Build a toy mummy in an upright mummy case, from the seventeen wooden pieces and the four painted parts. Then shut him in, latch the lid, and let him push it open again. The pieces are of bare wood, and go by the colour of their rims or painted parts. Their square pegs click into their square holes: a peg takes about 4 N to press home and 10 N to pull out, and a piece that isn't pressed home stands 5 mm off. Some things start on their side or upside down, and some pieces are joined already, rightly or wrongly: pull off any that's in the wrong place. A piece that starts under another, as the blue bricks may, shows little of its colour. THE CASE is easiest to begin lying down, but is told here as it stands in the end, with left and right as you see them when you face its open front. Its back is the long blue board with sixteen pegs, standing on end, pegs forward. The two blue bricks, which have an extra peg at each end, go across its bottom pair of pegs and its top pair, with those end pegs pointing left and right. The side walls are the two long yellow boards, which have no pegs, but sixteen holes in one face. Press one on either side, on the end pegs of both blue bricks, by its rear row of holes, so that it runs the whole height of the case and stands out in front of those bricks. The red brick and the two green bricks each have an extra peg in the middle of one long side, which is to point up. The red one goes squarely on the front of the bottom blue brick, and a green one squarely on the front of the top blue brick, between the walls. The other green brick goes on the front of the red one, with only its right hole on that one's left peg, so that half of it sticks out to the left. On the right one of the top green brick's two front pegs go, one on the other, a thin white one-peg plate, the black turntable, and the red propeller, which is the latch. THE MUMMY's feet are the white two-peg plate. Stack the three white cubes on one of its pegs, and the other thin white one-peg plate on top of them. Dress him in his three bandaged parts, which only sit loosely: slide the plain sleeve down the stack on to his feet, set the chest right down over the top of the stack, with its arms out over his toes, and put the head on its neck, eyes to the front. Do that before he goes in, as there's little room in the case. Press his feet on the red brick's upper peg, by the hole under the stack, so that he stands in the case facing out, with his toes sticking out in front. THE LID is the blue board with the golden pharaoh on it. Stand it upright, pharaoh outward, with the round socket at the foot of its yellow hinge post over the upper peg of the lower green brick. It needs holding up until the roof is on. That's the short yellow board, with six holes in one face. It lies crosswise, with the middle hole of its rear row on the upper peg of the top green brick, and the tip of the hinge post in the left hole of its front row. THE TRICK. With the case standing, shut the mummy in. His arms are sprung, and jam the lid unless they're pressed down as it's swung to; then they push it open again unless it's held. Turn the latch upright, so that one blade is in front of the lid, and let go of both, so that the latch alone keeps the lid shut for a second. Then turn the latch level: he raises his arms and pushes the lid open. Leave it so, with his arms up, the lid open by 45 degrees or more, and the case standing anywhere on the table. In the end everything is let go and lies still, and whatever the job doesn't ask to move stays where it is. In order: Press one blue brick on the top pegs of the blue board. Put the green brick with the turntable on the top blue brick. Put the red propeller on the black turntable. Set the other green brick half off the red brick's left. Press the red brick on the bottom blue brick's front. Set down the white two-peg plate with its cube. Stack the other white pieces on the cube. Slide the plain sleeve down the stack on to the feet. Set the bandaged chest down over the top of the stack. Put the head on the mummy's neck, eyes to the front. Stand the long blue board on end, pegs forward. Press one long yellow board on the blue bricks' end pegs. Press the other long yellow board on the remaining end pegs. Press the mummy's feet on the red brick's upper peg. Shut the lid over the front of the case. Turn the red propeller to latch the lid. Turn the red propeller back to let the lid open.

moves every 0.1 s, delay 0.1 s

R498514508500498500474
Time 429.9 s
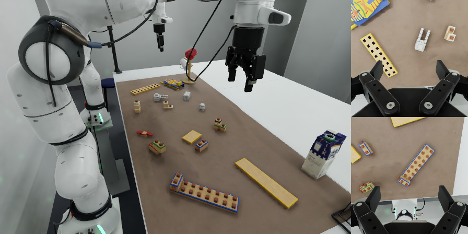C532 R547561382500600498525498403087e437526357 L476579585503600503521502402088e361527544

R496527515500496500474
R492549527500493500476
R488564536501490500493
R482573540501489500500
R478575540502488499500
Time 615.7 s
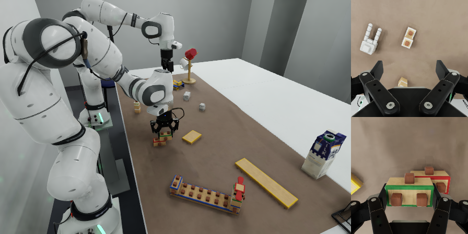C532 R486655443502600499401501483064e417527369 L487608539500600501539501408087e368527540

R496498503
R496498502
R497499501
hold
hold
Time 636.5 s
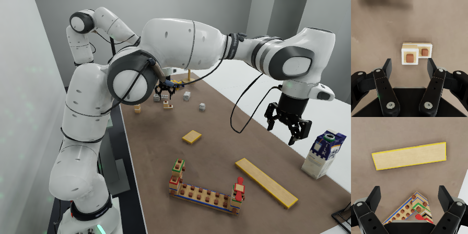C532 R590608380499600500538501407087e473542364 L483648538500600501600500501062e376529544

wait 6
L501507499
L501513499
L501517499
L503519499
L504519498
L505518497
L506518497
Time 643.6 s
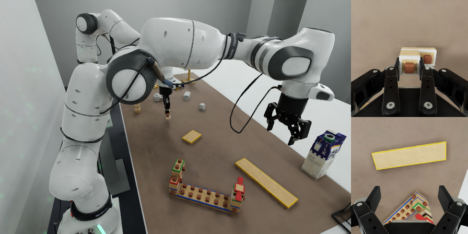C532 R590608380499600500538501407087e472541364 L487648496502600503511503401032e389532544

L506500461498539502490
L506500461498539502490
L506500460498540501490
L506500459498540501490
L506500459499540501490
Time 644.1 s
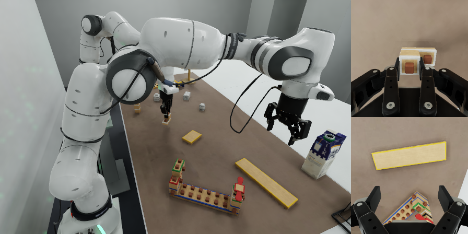C532 R590608380499600500538501407087e472541364 L488648483502600502464503407032e396536544

L506499459499539501490
L506499459498539502490
L506498459498539502490
L506498459498540502490
L506498458498540502490
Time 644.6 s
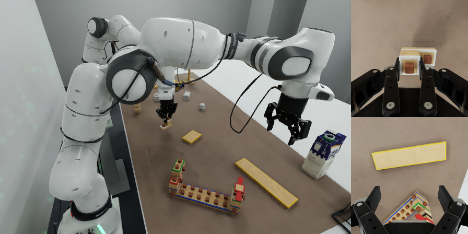C532 R590608380499600500538501407087e472541364 L490648468502600503422503438032e405541543

L506498458498540502490
L506497457497539502490
L506497457497539502490
L506496457497539502490
L506496457497540501490
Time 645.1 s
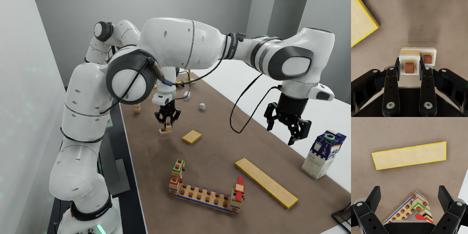C532 R590608380499600500538501407087e472541364 L491648456502600502403502476032e413547540

L506496457497540501490
L506496457498540502490
L506496457498539502490
L506506465497531502490
L505515473497522502490
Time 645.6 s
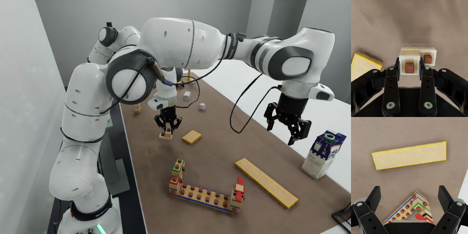C532 R590608380499600500538501407087e472541364 L492649443502600503403501523032e419555534

L504513483497513502490
L504506490497508501490
L505498493497506501490
L505492494497505500490
L504491494497505499490
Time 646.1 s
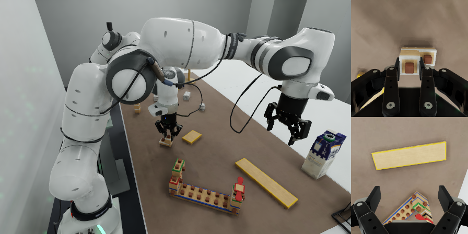C532 R590608380499600500538501407087e472541364 L492655439500600502406499534032e423560532

L503491495497504499490
L501493495498503500490
L500495496498502500490
L499497497
hold
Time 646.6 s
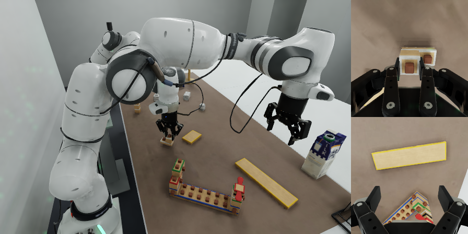C532 R590608380499600500538501407087e472541364 L493652437501600500407501538032e423560532

hold
hold
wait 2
L499505500
L498508500
L498511499
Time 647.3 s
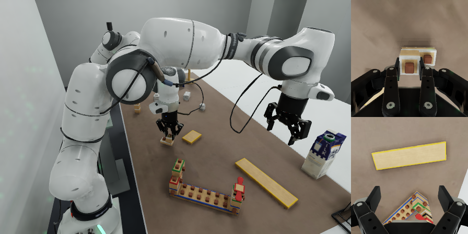C532 R590608380499600500538501407087e472541364 L493652437501600500407501537032e423561532

L498513500
L498514500
L499515501
L500512502
L501509503
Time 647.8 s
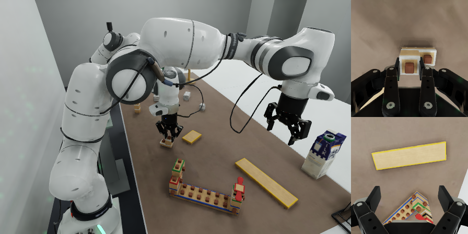C532 R590608380499600500538501407087e472541364 L492656437499600499407500538032e424562532

L501506503
L501505503
L501504502
L501502502
L501502502
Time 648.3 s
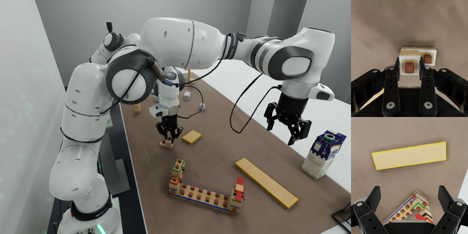C532 R590608380499600500538501407087e472541364 L492657437499600498407500538032e425562532

L501502502
L501502502
R500500500500500500475 L501502502501500499540
R500500500500500500475 L501502502501500499540
R500500500500500500476 L501502502501500499540
R500500500500500500493 L501501502501500499540
L500500500500500499534
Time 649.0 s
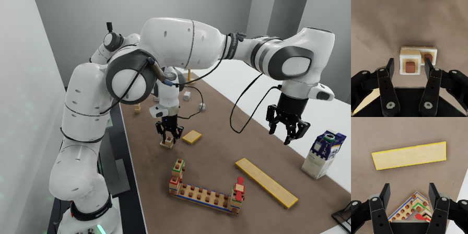C532 R590608380499600500538501407062e472541364 L493658437500600499407500538066e425562532

L500498500500500499521
L500498500500500499508
L500498501
L500498501
L499498501
L499498501
L499498501
L499498501
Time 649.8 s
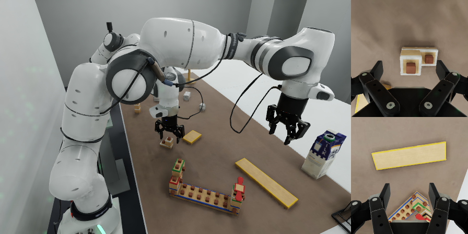C532 R590608380499600500538501407062e472541364 L493658437500600499408501538088e424562532

hold
R488501512500497500500 L500484503501498500500
R476502523500495500500 L499468504
R456503540500491500500 L494459526500487501500
R437504551500489500500 L486455548500477502500
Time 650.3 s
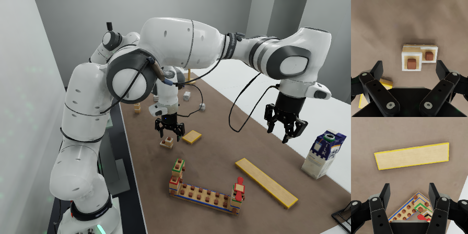C532 R588609386499600501541501409062e469540365 L494652438504600499407504536088e421557534

R423501556500487500500 L478460568500469504500
R416499556499487499500 L472466580500466504500
R414498553499488499500 L470471581500464503500
R415499551499489498500 L469474579499464502500
R417500550499489498500 L468474576499463501500
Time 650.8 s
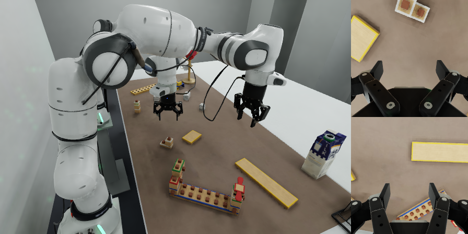C532 R567608409498600501555502417062e456533367 L490640462501600500400501499088e407543543

R419501549499489498500 L469473574500463500500
R421502548499488498500 L471472574501463499500
R422502548499488498500 L472471573502464498500
R423503548499489498500 L474469571502465498500
R424503549499489498500 L475468570502466497500
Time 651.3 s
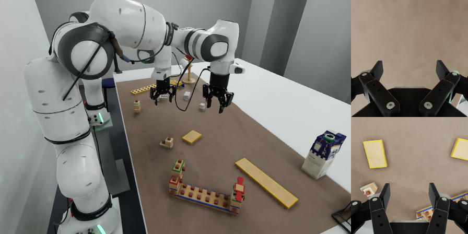C532 R537607434497600501570502429062e441528367 L482630495499600499415499447088e377530538

R425503549500489498500 L474466569501467498500
R426503550500489498500 L473467565499467499500
R427503550500489499500 L473469562498466500500
R427503550500490499500 L474471559497466500500
R428503550501490499500 L475472556496466500500
